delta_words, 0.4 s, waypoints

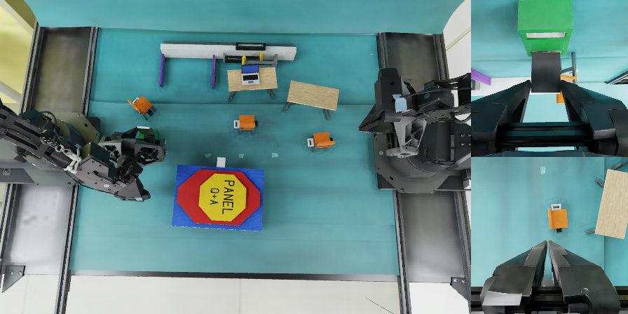R 274 647 213, -48 88 1, 2 0 100, 0. L -237 799 248, 3 70 71, -100 -1 6, 32. Camera 869, 0 97 22, 100 0 0

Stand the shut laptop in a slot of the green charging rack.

R right 0 L left 3 down 7 away 2 tipaway 1 tipleft 2 close 11
